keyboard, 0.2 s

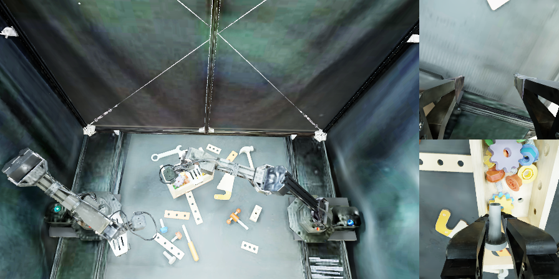R -27 1110 389, 1 100 1, -44 0 90, 13. L -287 1117 120, 12 99 -7, 39 -11 -91, 59. Camera 1227, 4 89 45, 100 -4 0

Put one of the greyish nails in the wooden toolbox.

R> d6 f18 w16 q1 x13
